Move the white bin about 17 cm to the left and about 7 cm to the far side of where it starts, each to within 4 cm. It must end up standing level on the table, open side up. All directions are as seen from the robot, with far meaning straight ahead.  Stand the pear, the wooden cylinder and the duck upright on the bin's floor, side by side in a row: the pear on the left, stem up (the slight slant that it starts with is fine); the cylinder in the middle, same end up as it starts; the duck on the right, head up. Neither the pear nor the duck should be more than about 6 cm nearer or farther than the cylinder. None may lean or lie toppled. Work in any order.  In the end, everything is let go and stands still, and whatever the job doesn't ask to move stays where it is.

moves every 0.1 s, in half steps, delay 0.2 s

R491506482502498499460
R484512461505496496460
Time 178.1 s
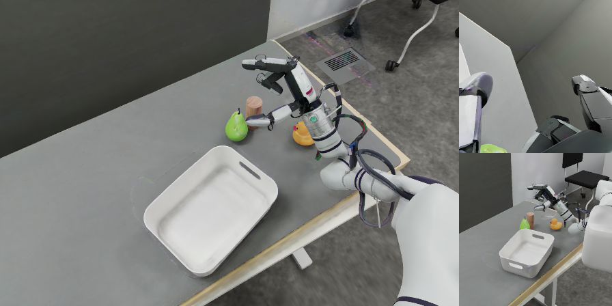C558 R508627368400501496496428570095e585635306

R471522432518486485468
R464528413530476477486
R464528413540470471495
R467526420545468467500
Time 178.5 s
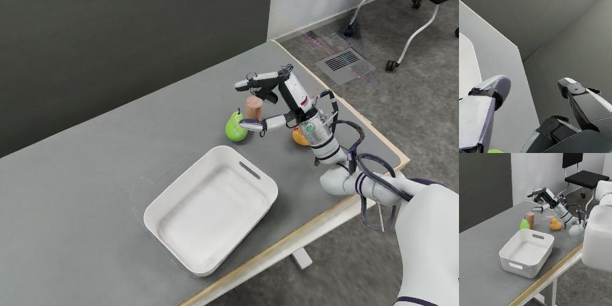C558 R502631356401512488483422560055e586634307

R468522422547468466500
R469522420547466466500
R468522418545466465500
R467524420545468465500
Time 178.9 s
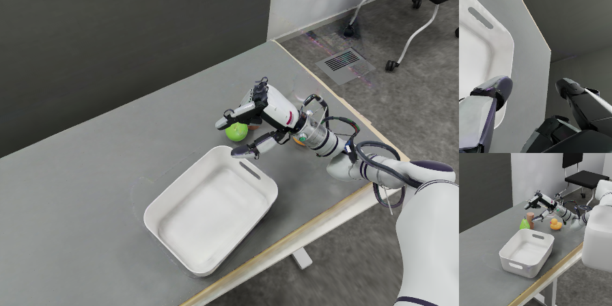C558 R495637339412541474453416526055e588627313

R467524420545466467500
R467524420547466466500
R466522423547468466500
R465522421547468466500
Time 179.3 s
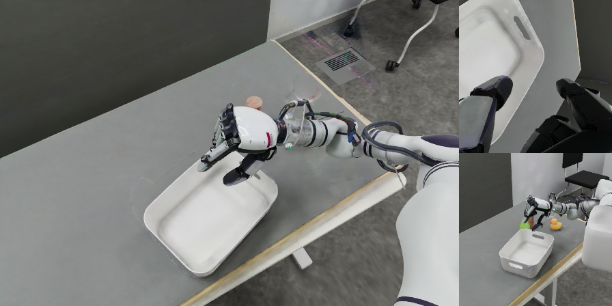C558 R488643322433569473432428487055e590617320

R466524423547468466500
R463522426550466467500
R460522429551466471500
R455520429551466475500
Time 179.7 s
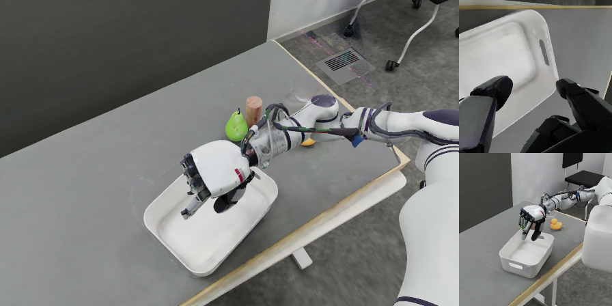C558 R483650305461591484423458451055e585609326

R456524431540472481500
R455526435532478489500
R469528454519486495500
R481526471509492501500
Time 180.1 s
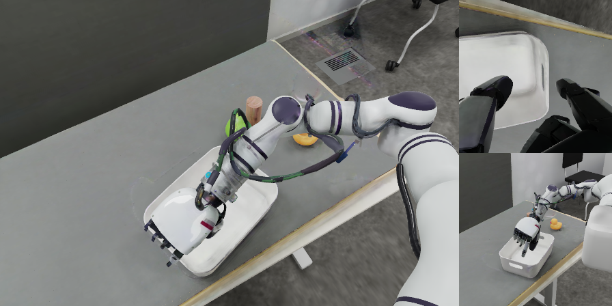C558 R476657291479598504430488430055e571607331

R492518490
R499508496
hold
hold
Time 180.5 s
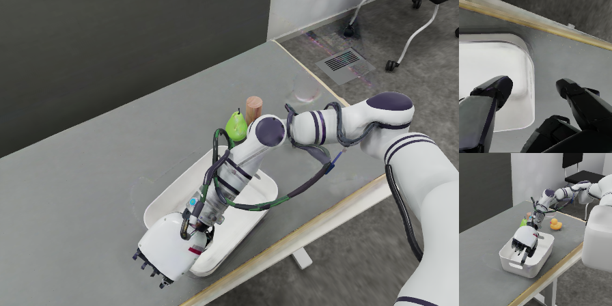C558 R473660287479597507432491427055e565608332

hold
R502516499
R504532499
R506546498
R504552499499498498500
R503542497
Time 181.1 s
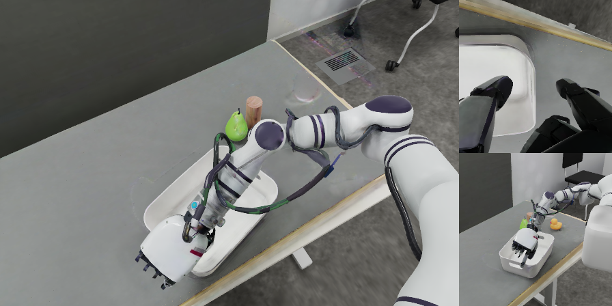C558 R474665287478597508433491427055e565610331

R503530497
R501512497498500501460
R502504499499500498460
R499498498500500500460
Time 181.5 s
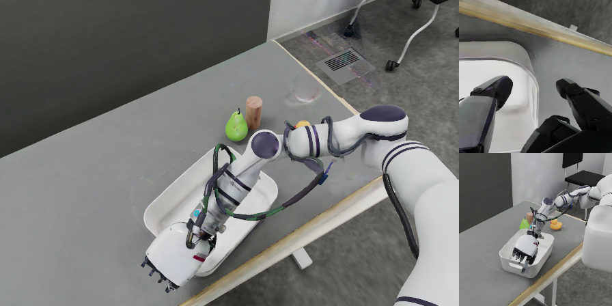C558 R474672287478597508433491426043e565613330

R498498501500500500476
R500500500500500500491
hold
hold
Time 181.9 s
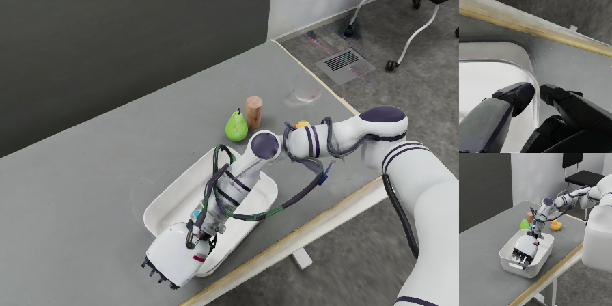C558 R474672287479597507433491426003e565614329

R492492494
R484484491
R460482478
R442488470
R424492459
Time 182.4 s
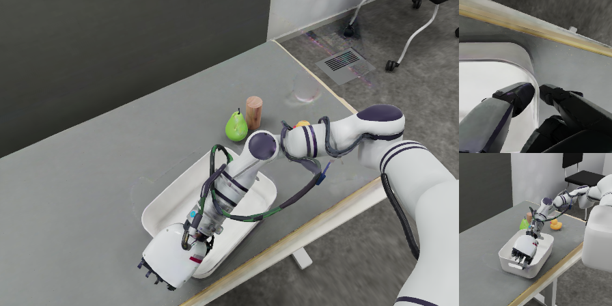C558 R471670285480598507433492427003e560614329

R415494454
R412494451e415522469
R412494449e414524461
R413496448
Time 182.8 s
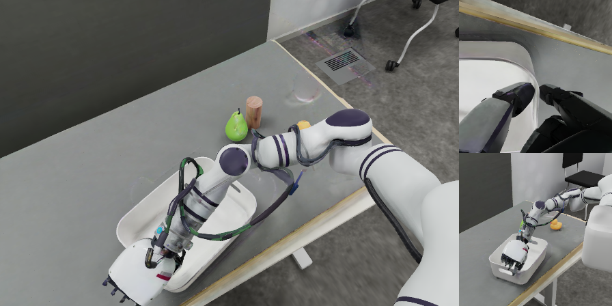C558 R456670277480598508432492427003e546615326

R417498447
R426498454
R437500461
R457506475
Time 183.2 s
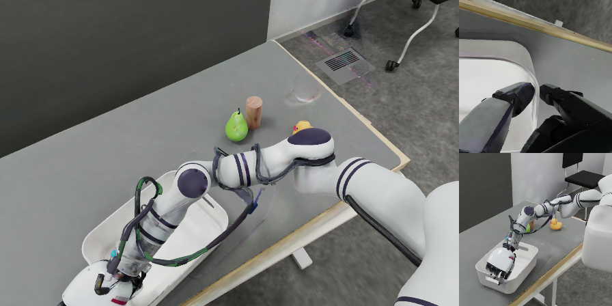C558 R440670268479598507433491426003e531617318

R474510482e478516469
R488506491e493516481
R498504494
hold
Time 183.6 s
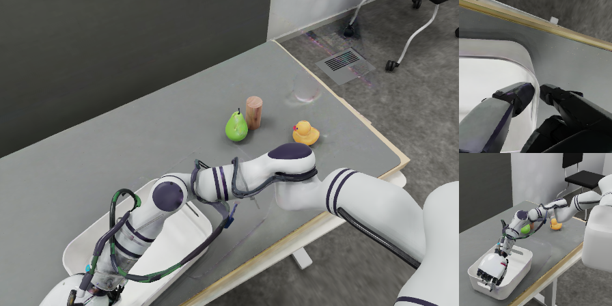C558 R434671265479597508433491426003e525618313

hold
hold
R499500498500500500540
R499500498500500500540
R499500498500500500537
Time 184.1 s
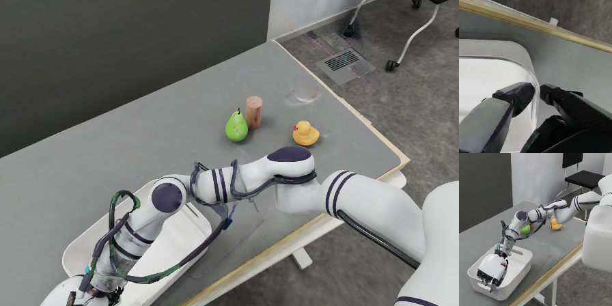C558 R434671264479597508433491426007e525619312

R500500500500502500524
R500500500500502500515
R501502502500500500510
R501502502500500500507
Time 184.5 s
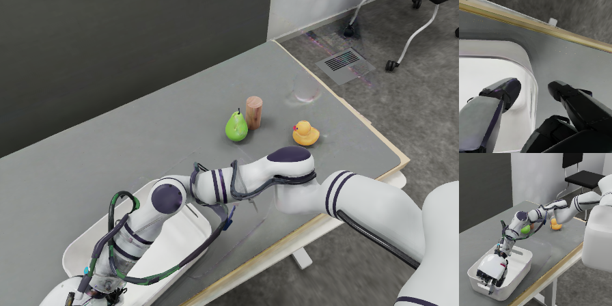C558 R434671264479597507433491427037e525619312

R503502501500500500506
R500500500500500500505
hold
hold
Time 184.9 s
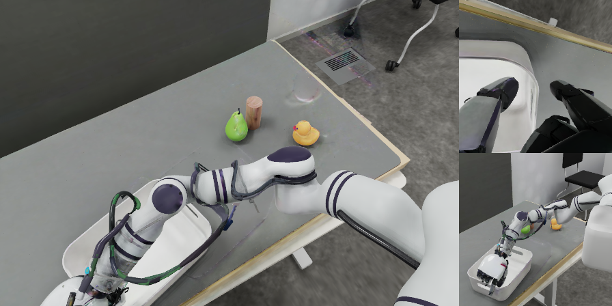C558 R434671264479597507433491426040e525619313

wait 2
R503478503
R505458507
R517436536501508502500
R536426564500516500500
R550440599500528500534
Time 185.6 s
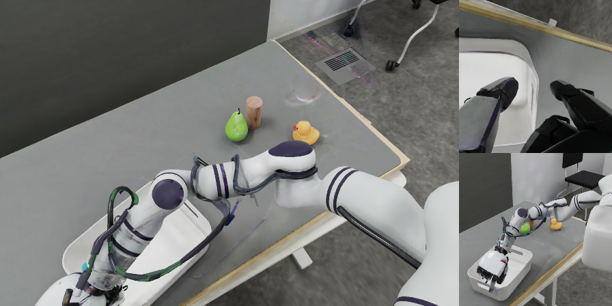C558 R436664265480598506431491428040e528616317

R561456616498536501534
R569478626499540498526
R571484626497540499515
R571494626497542499510e614490523
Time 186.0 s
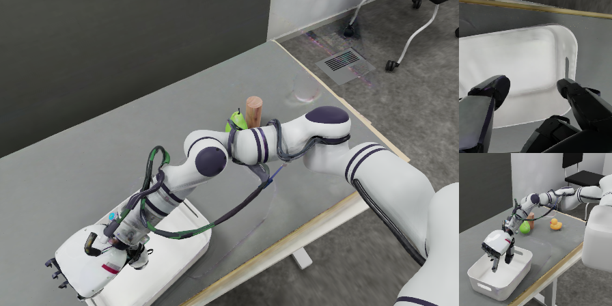C558 R448654285484598507416490447064e545610328

R574500624497544497507e610490511
R576508622498542494506
R576506622496542495505
R576504622495542498500
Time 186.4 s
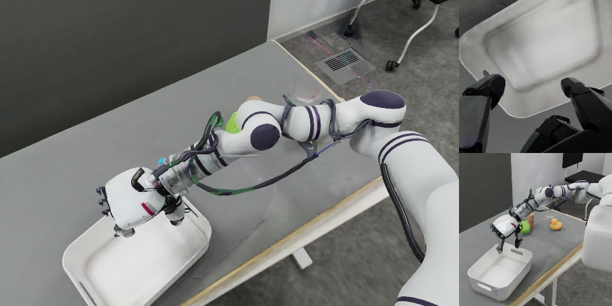C558 R461654309488599508404491473070e566606332

R577506621494542496500
R577506619494542496500
R575504620494542496500
R576506622494544496500
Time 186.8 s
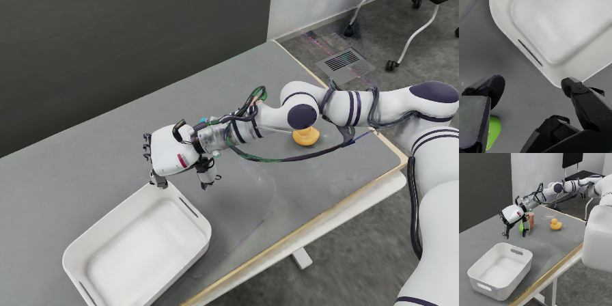C558 R476654332492599507400492502070e582600331

R576506622494544496500
R577506619494544496500
R577504619494544496500
R575506620496540495500
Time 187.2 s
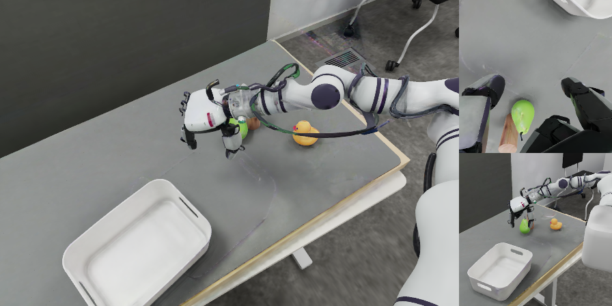C558 R490655356496600503405495532070e590595328

R575508620496538495500
R571506610497528497500
R567508603497518499500
R552510579492512503500
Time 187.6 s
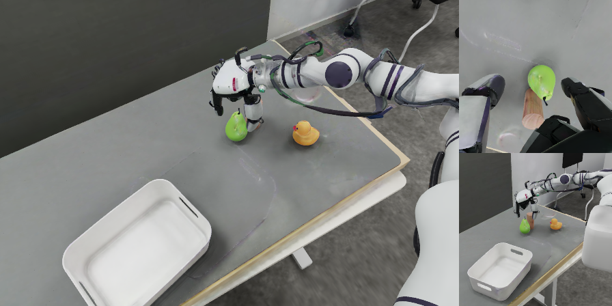C558 R505656380500600503416499554070e592594327

R542516564492506501500
R528518543
R517518530
R504510511
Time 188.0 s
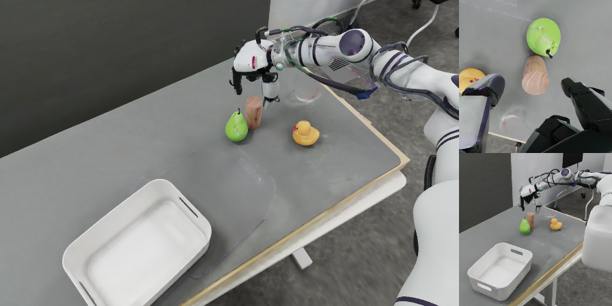C558 R515659395501600501418500558070e589598329

hold
R497498499
hold
hold
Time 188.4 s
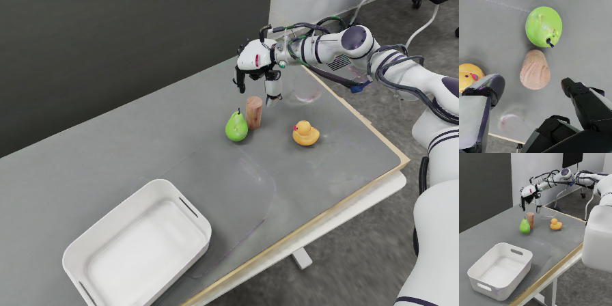C558 R515660396500600500418500558070e587599329

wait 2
R499514498
R499530498
R501546497
R501552497
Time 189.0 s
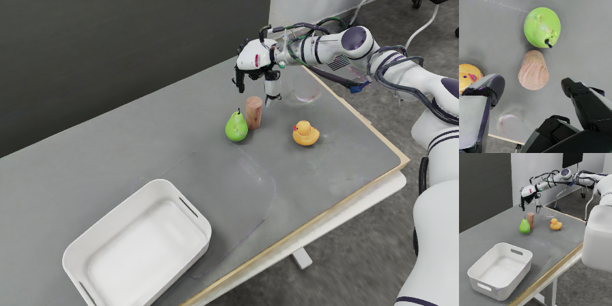C558 R515662396500600500418499557070e586600329

R501544497
R501534496
R501516497500500500460
R501506497500500500460
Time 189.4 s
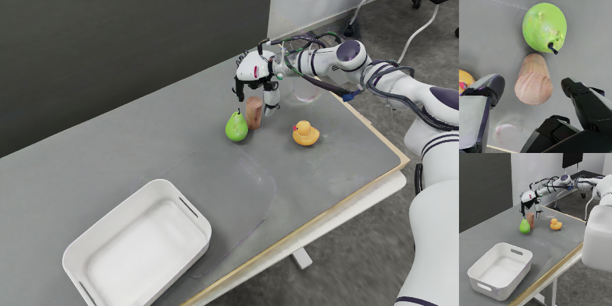C558 R515669396500600500418500558070e585604329

R502502499500500500460
R502502499500500500460
R503502501500500500460
R503502501500500500460
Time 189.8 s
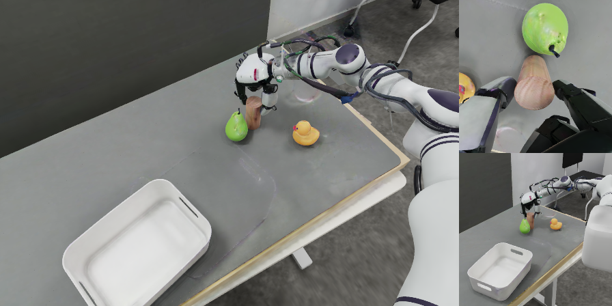C558 R515670396500600500418499557044e585605329

R502500499500500500460
hold
hold
R500480500
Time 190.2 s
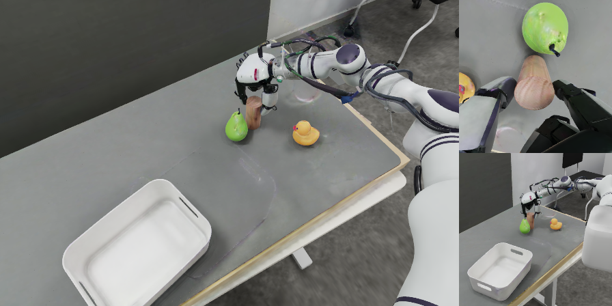C558 R515670396499600500418499557044e585604329

R500460500
R499416504
R499386504
R489364493
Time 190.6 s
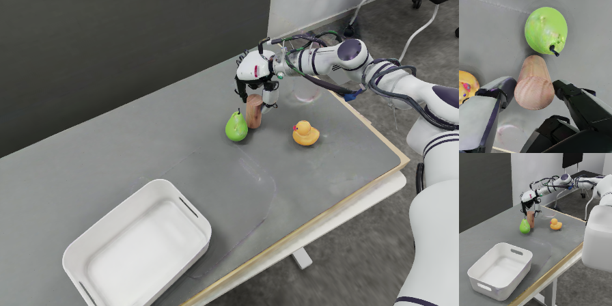C558 R515664395500600498418501558044e587600329

R481362477
R461386446506494500490
R449408423506492500490
R437450401506484498490
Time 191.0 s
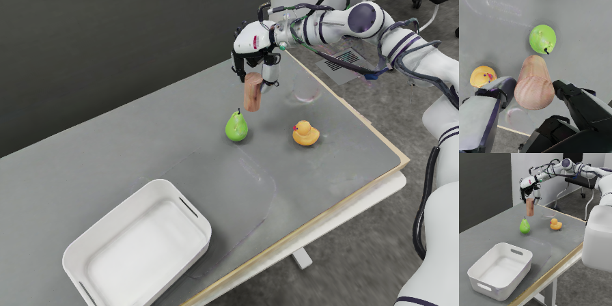C558 R511639389499600498419500559044e590592329

R432478395508478499490
R430502387506476498490
R428508388504476499490
R425510387504476501490
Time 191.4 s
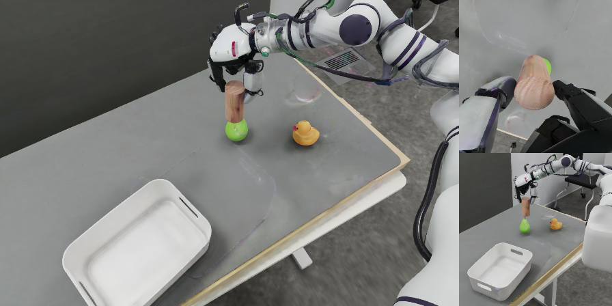C558 R497633368500600499413500549044e590590329

R425508385503476501490
R425510385504476501490
R424512383503476501490
R424518383503474501490
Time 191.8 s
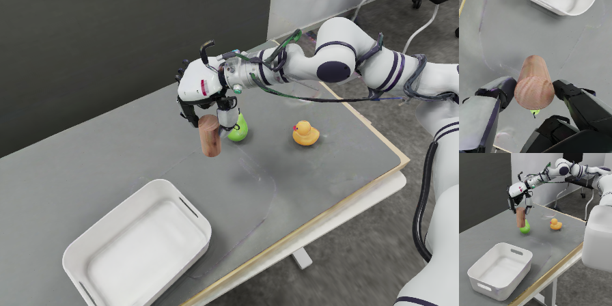C558 R483636345500600499407500536044e583593331

R425522385503476501490
R428532383503476501490e408552503
R428540383502476499490e402562495
R433558386499478498490
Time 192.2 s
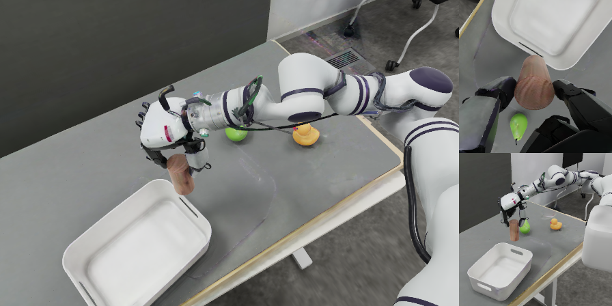C558 R468641323499600500402499522044e569599333

R436566393500480500490
R451578418500488500490
R462582435498494501490
R479580461
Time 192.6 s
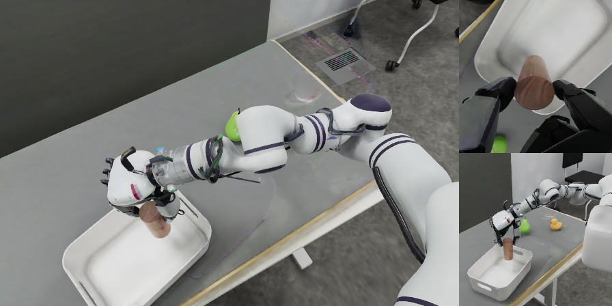C558 R456653304500600500401500510044e554611330

R489570476e500558466
R495548491e508542474
R499534492
R497514497
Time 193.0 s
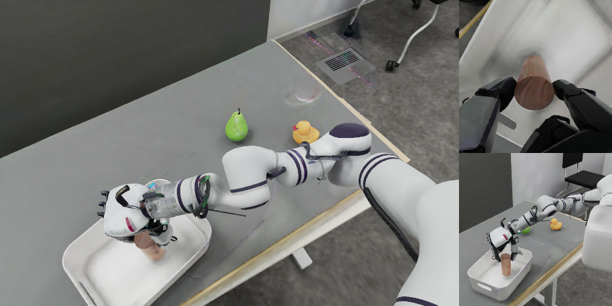C558 R454668299500600500400500509044e551621324

R497504499
hold
hold
hold
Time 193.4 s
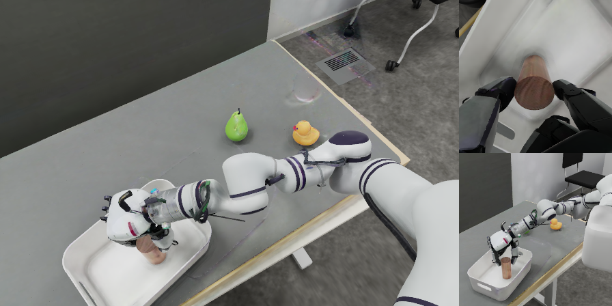C558 R454670298500600500400500509044e552623323

R499498498501500502526
R499498498501500502526
R499498498500500500522
R500498500500500500513
R498498501500500500509
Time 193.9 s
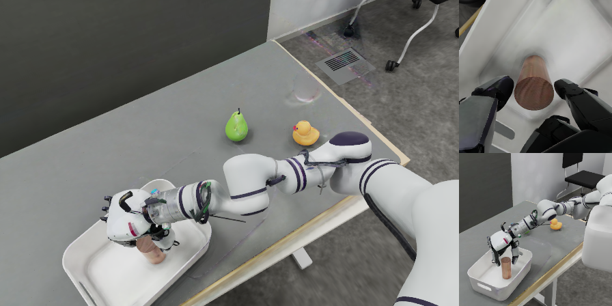C558 R453669298500600500400500509055e552623323

R500500500500500500506
R501500502500500500505
R500500500500500500505
hold
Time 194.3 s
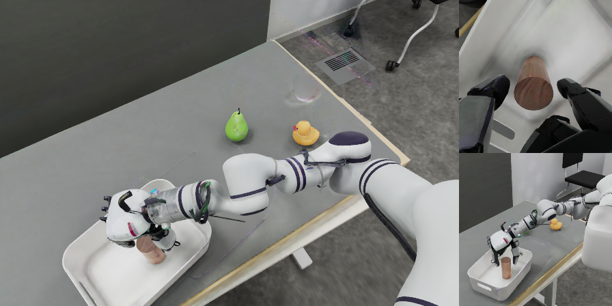C558 R453669298499600500400499509060e552623323

hold
R504482505
R506462511500502500500
R522444543497514503500
R539440573493526505500
R559458604491540505526
R567472614489548506526e583500500
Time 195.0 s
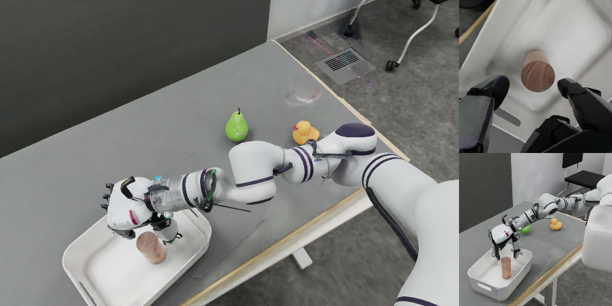C558 R457660305498600496402498518060e557620325

R575492620489550504520e584506491
R575502613486550503512
R575510615488550502508
R572508619489550504506
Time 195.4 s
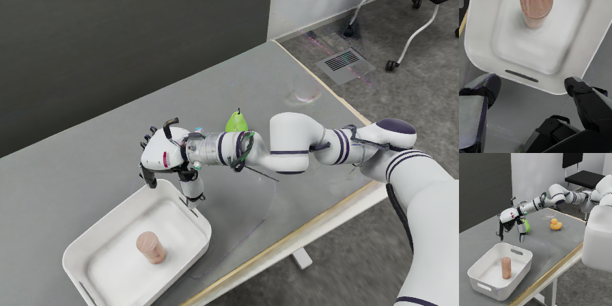C558 R470655328490599488414497551080e572618326

R574512618489550504505
R574514618488550502500e543502483
R574516616488548502500e529510481
R571518610485550505500
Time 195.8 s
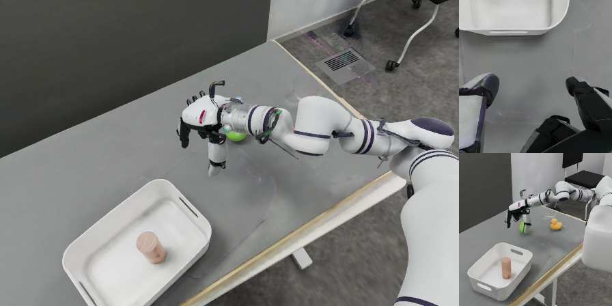C558 R484656352480597485438500578082e583616324

R567520603487546505500
R564516602488542502500
R552516585491530503500
R543514572494520502500e501504497
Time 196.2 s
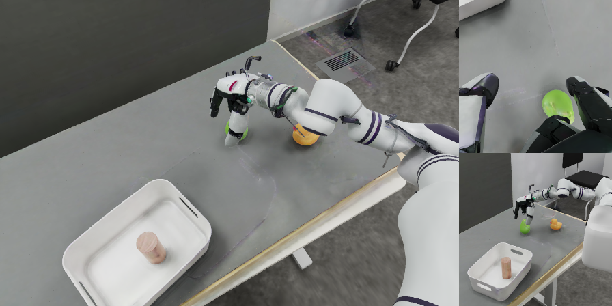C558 R497659373471594483466506594083e587617322

R531516551498510501500e501508496
R520520531
R507516513
R501506504
